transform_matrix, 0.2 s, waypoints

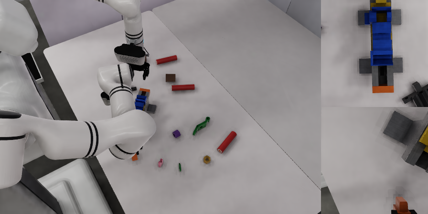R 250 -123 55, -6 -22 -97, 96 -26 0, 19. L 408 126 120, 0 -1 -100, -71 71 0, 43. Camera 115 -540 935, 29 50 -82, 86 -51 0
right matrix: 0.256 0.965 -0.059 0.250 0.939 -0.263 -0.222 -0.123 -0.229 0.001 -0.973 0.055; gripper: 0.019
left matrix: -0.709 -0.705 -0.001 0.408 -0.705 0.709 -0.007 0.126 0.005 -0.004 -1.000 0.120; gripper: 0.043

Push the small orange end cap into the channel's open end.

right matrix: 0.255 0.965 -0.056 0.250 0.939 -0.261 -0.223 -0.123 -0.230 0.005 -0.973 0.049; gripper: 0.006
left matrix: -0.709 -0.706 -0.001 0.408 -0.706 0.709 -0.008 0.126 0.006 -0.005 -1.000 0.120; gripper: 0.042
